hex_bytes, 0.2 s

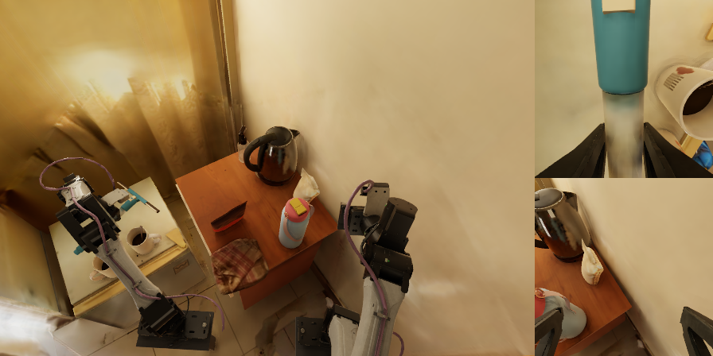R 258 691 356, 1 57 82, 100 2 -3, 90. L -568 1050 491, 12 99 11, 81 -3 -58, 27. Camera 1000, 2 84 54, 100 -2 0

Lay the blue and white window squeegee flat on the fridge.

80080080080080080000076E7CE8CE7FC8007C3FFF
